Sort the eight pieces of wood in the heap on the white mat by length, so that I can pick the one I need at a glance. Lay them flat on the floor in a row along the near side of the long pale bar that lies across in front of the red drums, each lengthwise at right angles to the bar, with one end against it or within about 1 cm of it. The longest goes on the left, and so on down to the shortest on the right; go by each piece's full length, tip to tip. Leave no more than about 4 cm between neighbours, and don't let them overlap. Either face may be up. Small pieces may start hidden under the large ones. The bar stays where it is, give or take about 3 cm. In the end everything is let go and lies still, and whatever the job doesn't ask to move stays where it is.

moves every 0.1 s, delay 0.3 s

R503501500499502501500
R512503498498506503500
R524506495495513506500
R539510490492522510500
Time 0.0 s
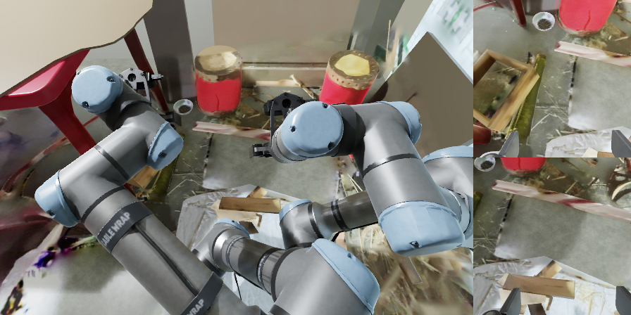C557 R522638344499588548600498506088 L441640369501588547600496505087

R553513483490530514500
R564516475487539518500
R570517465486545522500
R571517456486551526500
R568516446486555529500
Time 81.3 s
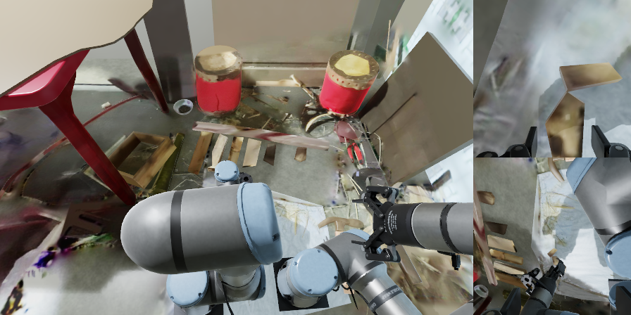C557 R562646299469588536484532407088 L488750350500600500559500419055

L500502500500500500460
L500502500500500500460
hold
L500501500499500500460
L500500499499500500463
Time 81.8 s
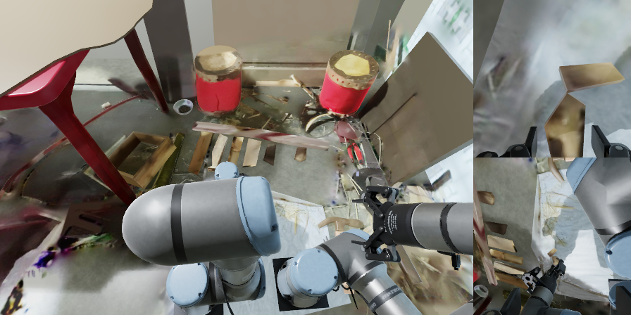C557 R562646299469588536484532407088 L488751350500600500559500419044

L500485499499500500463
L500470499499500500463
L513454512
L525442526
L525452524
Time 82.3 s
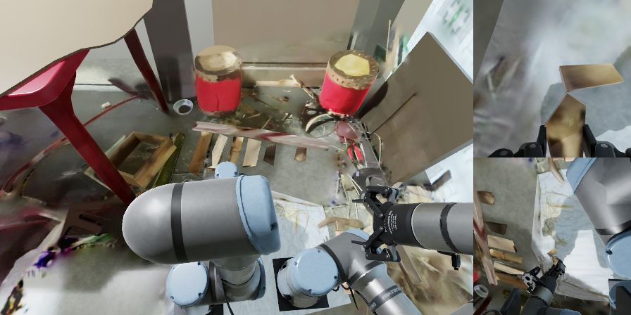C557 R562646299469588536484532407088 L488750349500600500559500419037

L520465519
L513478511
L507488506
L503494503
L502496501
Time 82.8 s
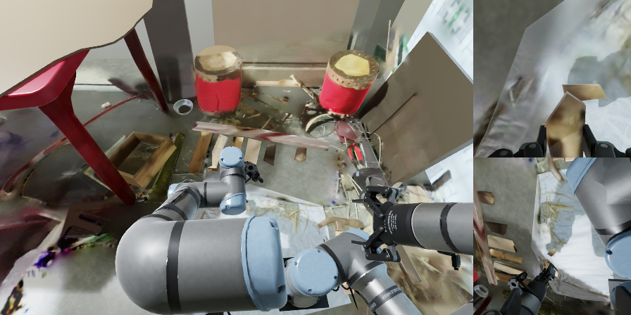C557 R562646299469588536484532407088 L493737355500600499559499419037

L501498501
hold
hold
hold
hold
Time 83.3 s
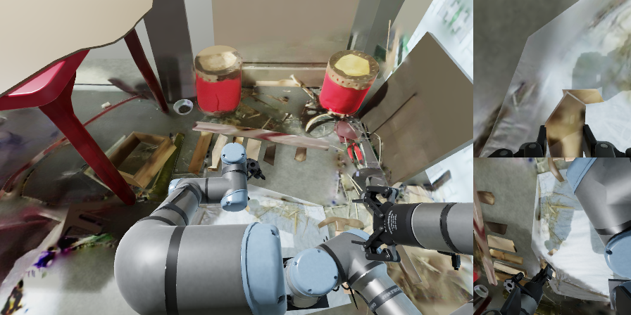C557 R562646299469588536484532407088 L494735356500600500559500419037

L501500503
L505498513500497500490
L513495528500493500490
L523492547500488500490
L535491564500483500490
L547492579500478500490
L560495590500474500490
L573500596500472500490
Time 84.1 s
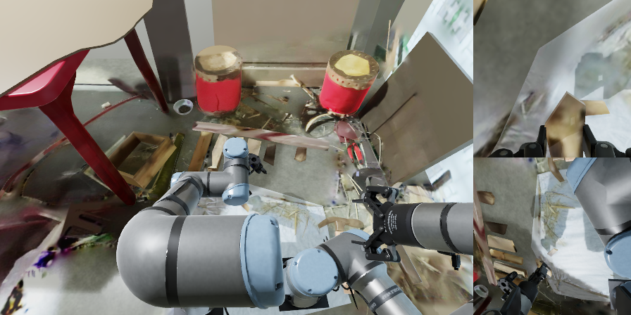C557 R562646299469588536484532407088 L497734364500600500564500423037

L585507597500470500490
L568508573500477500490
L575514569499476500490
L579519564499476500490
L586524562499475500490
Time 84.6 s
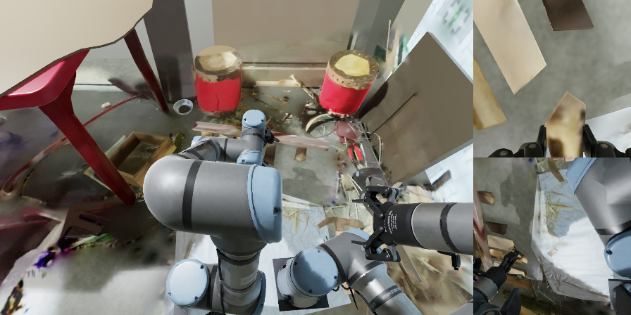C557 R562646299469588536484532407088 L515733392500600500582500443037

L590528557500475500490
L585529548500477500490
L574528537500481500490
L556523526500486500490
L536516515499491500490
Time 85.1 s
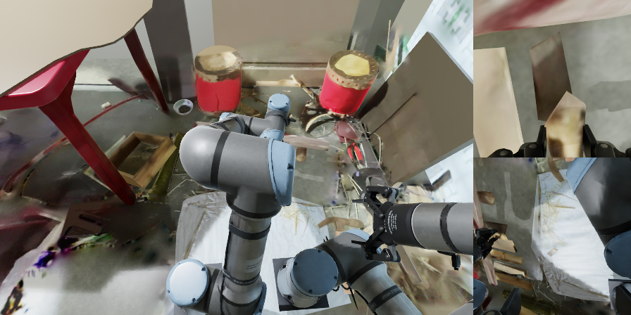C557 R562646299469588536484532407088 L539738412500600500594500466037

L521510508499495500490
L511506504499497500490
L505504501
L502503500
L501502500
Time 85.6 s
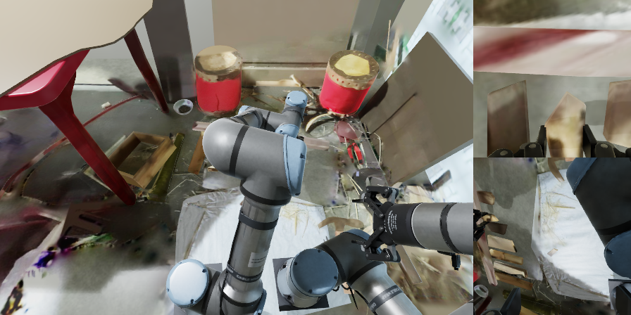C557 R562646299469588536484532407088 L552743419500600500597500477037

hold
hold
hold
hold
hold
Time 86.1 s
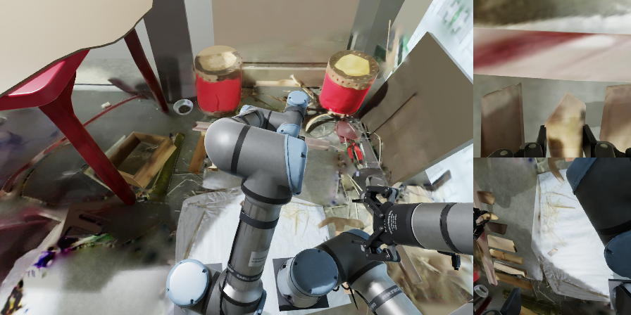C557 R562646299469588536484532407088 L553744419500600500597500478037

L500505501
L500511503
L501516505
L501518505
L501518504
L500514503
L500511502
L500508502501499500514
L499506501500499500509
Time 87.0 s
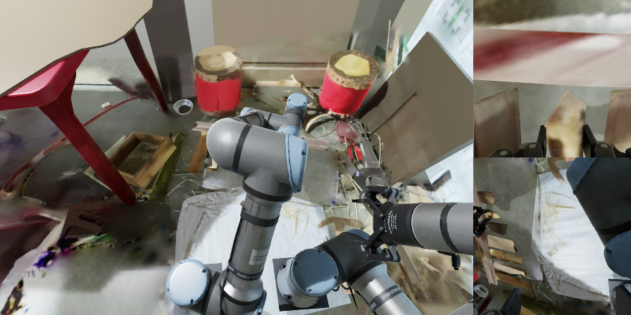C557 R562646299469588536484532407088 L553749420500600499597500477037

L499504501500499501509
L499502501500500501509
L499489501500500501509
L499475501
L500459500500500500492
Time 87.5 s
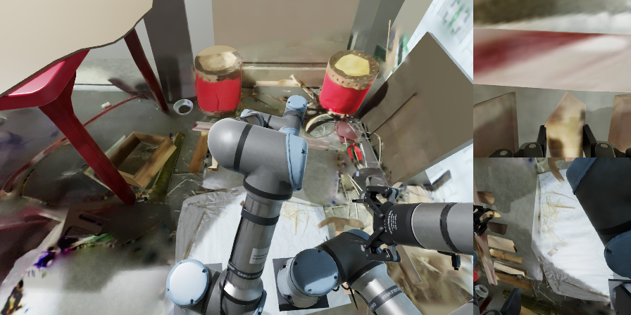C557 R562646299469588536484532407088 L553751420500600500598500478048

L501445501501500500492
L501453501501500500492
L501465500
L500479500
L500488500
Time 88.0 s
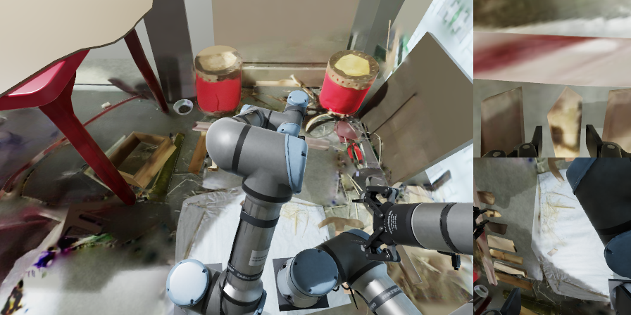C557 R562646299469588536484532407088 L553741420500600499598500478039

L500493501
L501495501
L501496501
L501498501
hold
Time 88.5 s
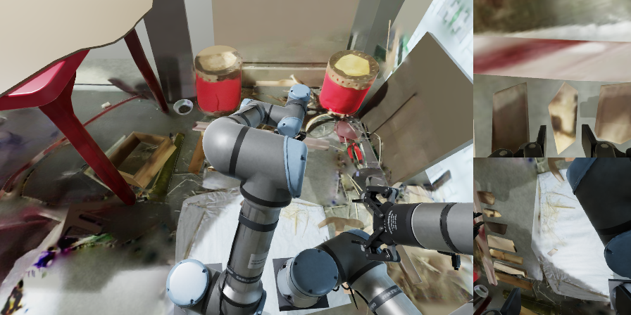C557 R562646299469588536484532407088 L553737420499600500598500478038

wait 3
L496500497500499500500
L486499491500495499500
L471496481500489499500
L454494469499482499500
L438492454499475499500
